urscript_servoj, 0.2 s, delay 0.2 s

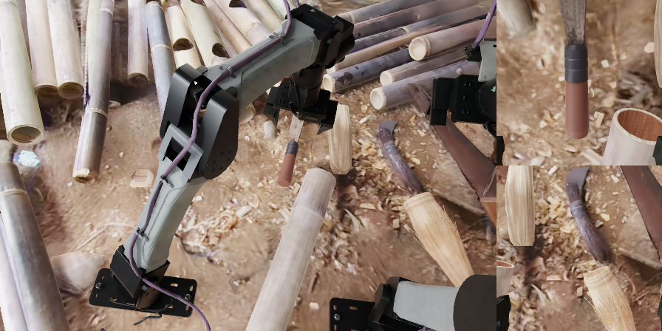R joints -13 75 92 -79 -3 -10, 278 -282 302, 46 -5 -89, -3 -100 4, 89. L joints -37 130 127 -84 0 -27, 362 -39 139, 4 -2 -100, -16 -99 2, 89. Camera -104 18 705, 52 6 -85, 12 -99 1
servoj([-0.2237, 1.3168, 1.6045, -1.3819, -0.0519, -0.1797]) # right
rq_move(2) # right
servoj([-0.6433, 2.2741, 2.2192, -1.4646, -0.0053, -0.4790]) # left
rq_move(0) # left

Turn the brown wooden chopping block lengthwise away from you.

servoj([-0.2227, 1.2981, 1.6014, -1.3624, -0.0852, -0.1902]) # right
rq_move(1) # right
servoj([-0.6487, 2.2834, 2.2033, -1.5002, 0.0036, -0.4671]) # left
